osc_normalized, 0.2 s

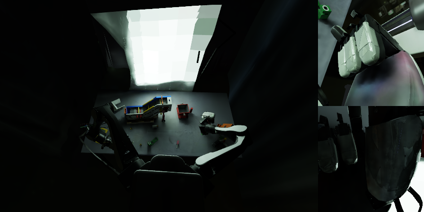R 432 -303 18, 11 15 -98, -86 51 -1, 29, tips 30 98 74, 32 44 78, 27 73 8, 43 70 -3, 56 69 -17. L 198 252 137, 52 -47 -71, -67 -75 1, 38, tips 26 -101 81, 27 -37 83, 22 -72 16, 38 -71 6, 54 -70 -5. Camera -198 31 1221, 54 4 -84, 9 -100 2

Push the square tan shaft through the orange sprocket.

[0.001, 0.000, -0.036, 0.000, 0.000, 0.000, 0.33, 0.000, 0.000, 0.000, 0.000, 0.000, 0.000, 0.000, 0.000, 0.000, 0.000, 0.000, 0.000, 0.000, 0.000, 0.000, 0.000, 0.000, 0.000, 0.000, 0.000, 0.000, 0.08, 0.000, 0.000, 0.000, 0.000, 0.000, 0.000, 0.000, 0.000, 0.000, 0.000, 0.000, 0.000, 0.000, 0.000, 0.000]
